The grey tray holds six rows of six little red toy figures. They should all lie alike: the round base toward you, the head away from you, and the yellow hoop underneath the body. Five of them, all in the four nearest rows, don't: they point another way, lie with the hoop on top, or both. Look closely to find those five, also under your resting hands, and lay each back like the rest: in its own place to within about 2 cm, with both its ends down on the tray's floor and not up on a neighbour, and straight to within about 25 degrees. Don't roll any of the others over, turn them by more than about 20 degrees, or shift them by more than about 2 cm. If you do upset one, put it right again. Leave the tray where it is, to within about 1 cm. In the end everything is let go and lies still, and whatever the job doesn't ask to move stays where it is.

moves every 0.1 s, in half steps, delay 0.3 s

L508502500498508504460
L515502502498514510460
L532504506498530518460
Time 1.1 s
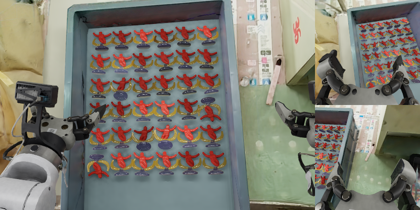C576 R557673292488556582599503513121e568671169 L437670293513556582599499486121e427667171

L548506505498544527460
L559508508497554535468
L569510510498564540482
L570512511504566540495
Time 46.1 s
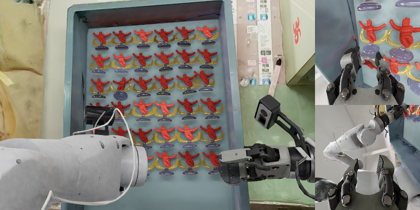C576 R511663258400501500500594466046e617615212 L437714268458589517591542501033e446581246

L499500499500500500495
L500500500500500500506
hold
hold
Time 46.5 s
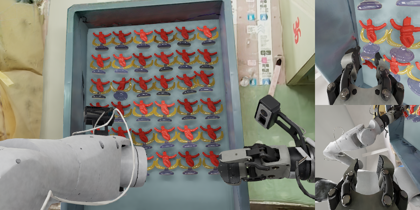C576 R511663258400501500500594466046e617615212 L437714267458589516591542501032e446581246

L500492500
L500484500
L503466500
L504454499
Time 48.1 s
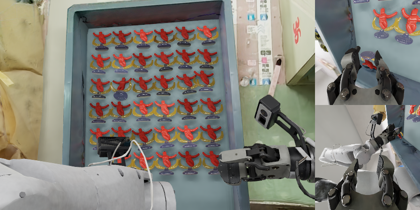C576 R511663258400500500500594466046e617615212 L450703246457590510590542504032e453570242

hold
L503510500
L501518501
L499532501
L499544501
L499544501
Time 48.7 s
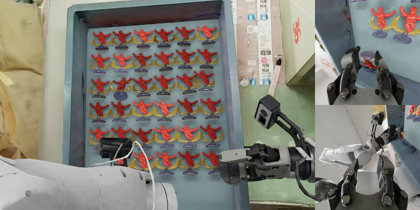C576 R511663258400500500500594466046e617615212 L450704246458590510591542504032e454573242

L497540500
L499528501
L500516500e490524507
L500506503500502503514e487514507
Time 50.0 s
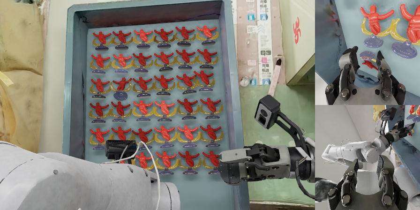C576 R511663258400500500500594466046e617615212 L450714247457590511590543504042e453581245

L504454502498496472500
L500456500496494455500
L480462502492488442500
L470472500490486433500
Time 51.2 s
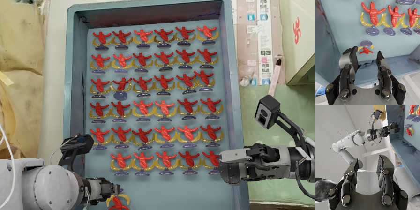C576 R511663258400500500500594466046e617615212 L448704246526597500596474514042e406569236

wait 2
L501510499499502501500
L503520500
L508538500500504500500
L511550500
L511542498
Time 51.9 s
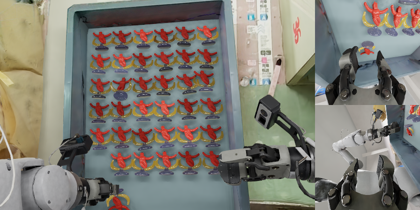C576 R511663258400500500500594466046e617615212 L448706246526597499596475514042e407571237

L510530499
L507514502500502500495
L503506500500500500495
L503500500500500500492
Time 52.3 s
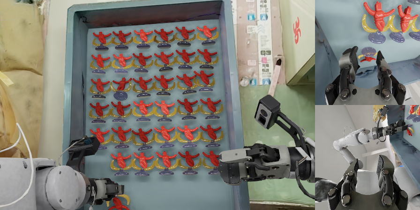C576 R511663258400500500500594466046e617615212 L449714246526597499596474512042e409577240

L503500500500500500492
L503500500500500500492
L501500501500500500492
L501500501500500500495
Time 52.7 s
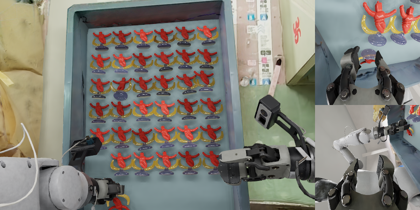C576 R511663258400500500500594466046e617615212 L450715246526597499596475512032e409578241

L500500500500500500495
L500500500500500500506
hold
L500492500
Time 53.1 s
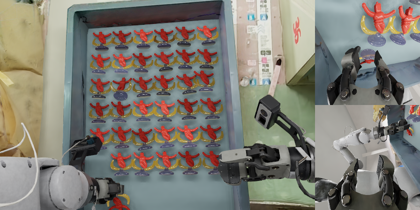C576 R511663258400500500500594466046e617615212 L450715246526597499596474512032e409578241

L500484500
L500468500
L497456500501502501500
L496450504506514503500
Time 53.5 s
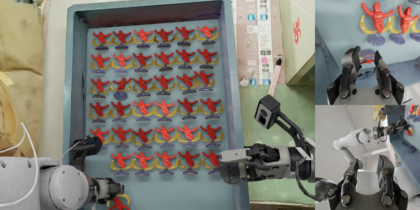C576 R511663258400500500500594466046e617615212 L450713246526597499596474512032e409576240

L494452505507526505500
L491466505512546508500
L490478507517562509500e526470495
L488488505517570512500e531478501
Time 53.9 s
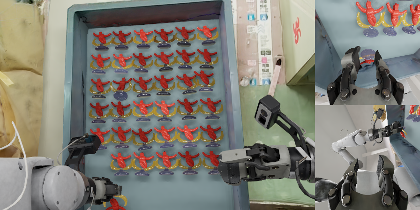C576 R511663258400500500500594466046e617615212 L450704246524597499597476502032e410569238

L488492508515574513500
L490494507512578513500
L488494508512578513500
L490494509511576515500e542486502
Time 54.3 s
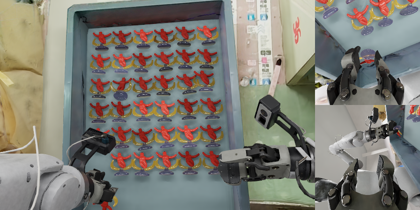C576 R511663258400500500500594466046e617615212 L448701248516599500586486452032e417563237

L493494507509576513500e538488500
L498496507507578513500
L498496507505578514500
L498496510504578516500
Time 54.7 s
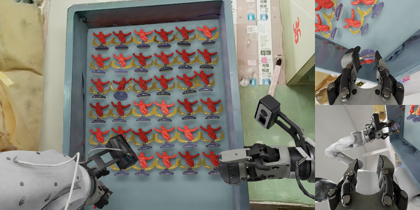C576 R511663258400500500500594466046e617615212 L447700249507600501546498411032e429560238

L495496510502578514500e541496497
L497498511499578514500e534500499
L498498510498576515500
L498500510497576514500
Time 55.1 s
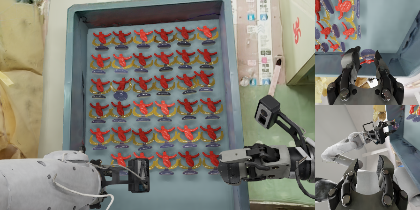C576 R511663258400500500500594466046e617615212 L447700250497600502489502401032e440559238

L494500508495576515500
L484500509494576517500e518504499
L481500509491578517500e503506503
L481504509488574514500
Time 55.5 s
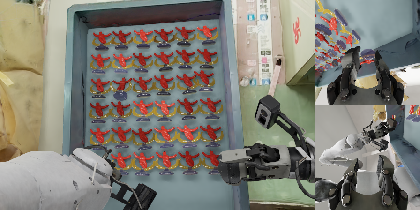C576 R511663258400500500500594466046e617615212 L447700252488599504437495422032e448559237

L479506506487572515500
L473508506489558515500e500514508
L477512505490546512500e481516515
L490516501494526505500
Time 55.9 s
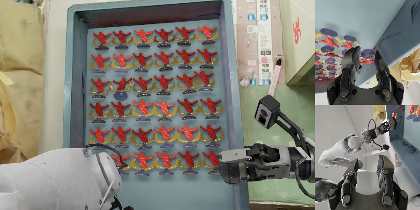C576 R511663258400500500500594466046e617615212 L443700253479598505407482469032e451561237

L494514500497512503500
L497508500499506501500
Le486502505
Le484500504
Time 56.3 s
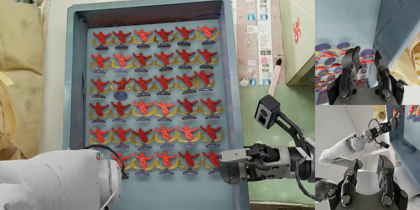C576 R511663258400500500500594466046e617615212 L440703253475597506404475492032e451563239

hold
hold
hold
hold
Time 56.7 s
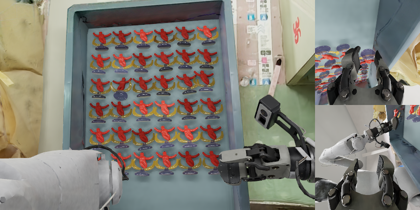C576 R511663258400500500500594466046e617615212 L439703253474596506404475493032e450564240

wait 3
L499508501
L500516503
L498530504
L498542504501500499500e476540522
L500544500e474542522
L502540493
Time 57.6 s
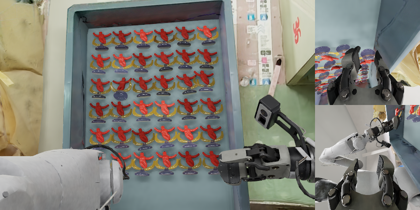C576 R511663258400500500500594466046e617615212 L439707254475597506403475493032e449567241

L502526496
L499516499
L499508501500500500514
L500502500500500500510
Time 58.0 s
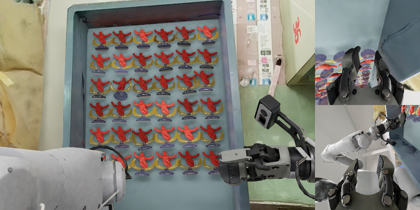C576 R511663258400500500500594466046e617615212 L440714254475597507403476493032e447574244

L500500500500500500506
Le490500501
Le490500501
hold
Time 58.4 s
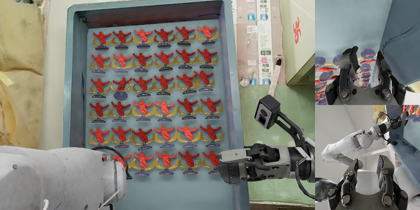C576 R511663258400500500500594466046e617615212 L439715254475597507403476493042e446575245

hold
hold
L501492499
L504486499
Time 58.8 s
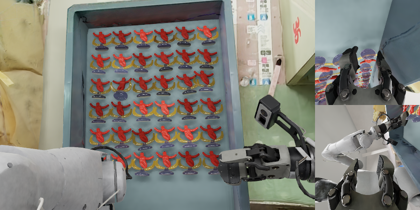C576 R511663258400500500500594466046e617615212 L439715254475597507403476493042e446575245

L508470506
L512458510500502500500
L518448538499504499500
L522444559497504497500
L526448599502506496500e488472490
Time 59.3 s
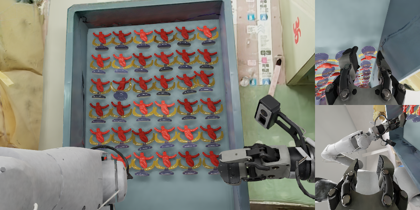C576 R511663258400500500500594466046e617615212 L441710255475597507403476493042e446571243

L528454616500506494500e487492498
L529470626499506493500
L529482631500508494500
L525502627499506496500
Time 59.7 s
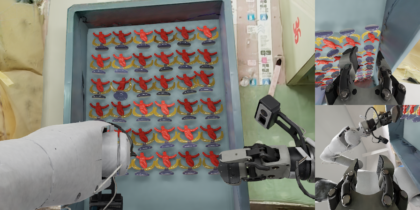C576 R511663258400500500500594466046e617615212 L446700271478597504402478498042e446567242

L525516621499506496500
L519526597499506496500
L515532576e498586518
L507528546499502499500e492564512
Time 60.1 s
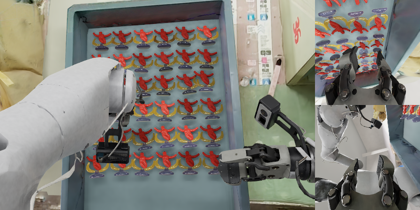C576 R511663258400500500500594466046e617615212 L452699296483598503402483504042e447576244

L506522521
L500512508
L497504503
hold
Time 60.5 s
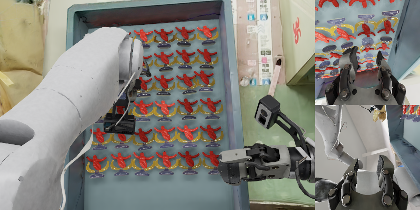C576 R511663258400500500500594466046e617615212 L455704307485599503401485506042e447588247

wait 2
L496510501
L494520503501500501500
L493540501
L493552504
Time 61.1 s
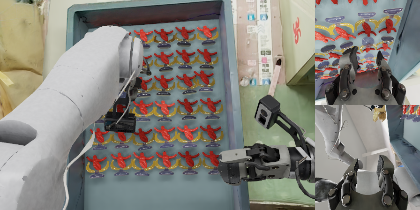C576 R511663258400500500500594466046e617615212 L455705308485599503401485506042e447592248

L493546501
L494532500
L497514500501500501495
L499506499501500501495
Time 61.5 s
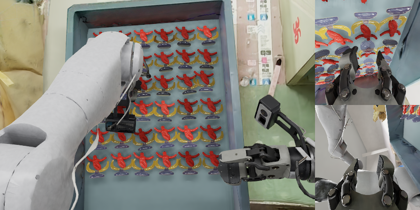C576 R511663258400500500500594466046e617615212 L453713308484599504401484506042e447598248

L500502500500500500492
L499500501500500500492
L499500501500500500492
L499500499500500500492
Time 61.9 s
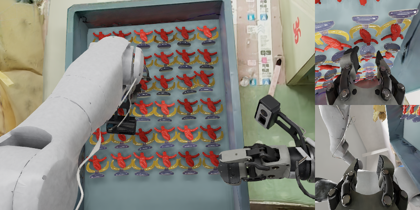C576 R511663258400500500500594466046e617615212 L453715308484599504401484506036e447601248

L499500499500500500492
L500500500500500500495
L499500501500500500506
hold
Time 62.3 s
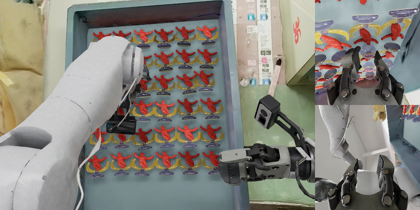C576 R511663258400500500500594466046e617615212 L453715308484599504401484506031e447601248

L500492500
L500484500
L501466501
L503452500
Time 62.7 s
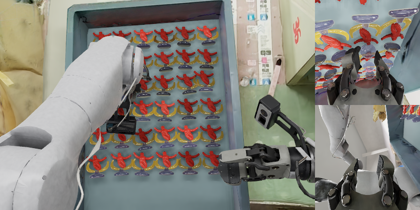C576 R511663258400500500500594466046e617615212 L453715308484599504402484506031e447599248

L513434491506496486500
L522422480509492475500
L536412459514488460500
L552408447521486446500
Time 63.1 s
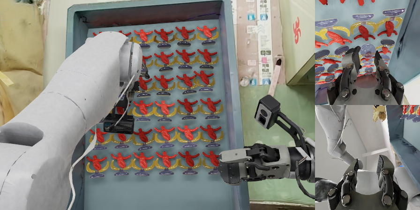C576 R511663258400500500500594466046e617615212 L454707307487599506401487505031e443589247

L558408427520484436500e355406449
L564410422518484429500e341442440
R500500497503506497500 L568418418517484424500
R499500496507512496500 L566424418517484424500
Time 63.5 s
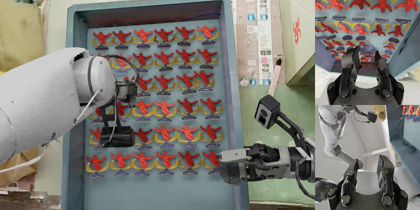C576 R511663258400500500500594466046e618615212 L462689297522596520403523497031e425569241

R498498486517524495500 L561436416513486423500
R495498480526534493500 L556446416509488424500
R490494471529538493500 L554462417507490425500
R486494473530542494500 L556470416507494425500e445614491
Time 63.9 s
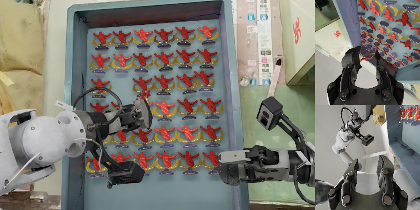C576 R510663258401503511501597474046e620615209 L477672282567565536432573495031e399569231

R480494478523534498500 L550480424503496435500e463620496
R478498482516524499500 L542486437501496442500
R479500492508512500500 L529492457502498460500
R479500495 L520504471500500476500e489568488
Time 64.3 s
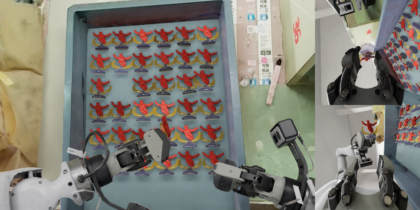C576 R508662255408503539501600496046e623615202 L488663265589520542479598499031e387586227

R489498500 L512500489500500489500e489542485
Re500508494
hold
hold
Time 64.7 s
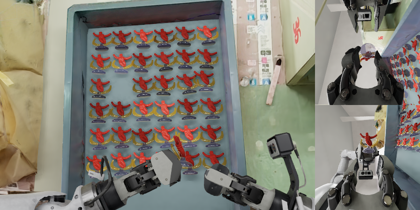C576 R504662254410501544501600499046e622617203 L493662259591501542499600500031e385600227

hold
hold
hold
hold
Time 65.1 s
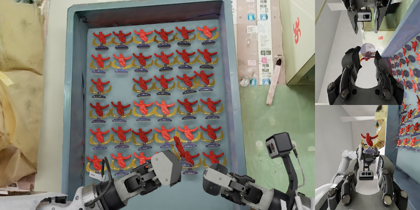C576 R504662254410501544501600499046e622618203 L493662259591500543500600500031e385601226

hold
R491502502503504500500
R484504506503508500500
R467504511501506501500
R457500518501504501500
R463498515
R474498510
R487500507500500500495
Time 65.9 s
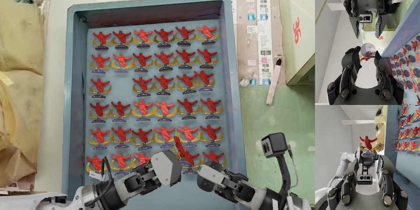C576 R499663257413501549501600501046e619621206 L493662259590500543499600500031e385601226

R494500503500500500495
R499500501500500500492
R499500501500500500492
R499500501500500500492
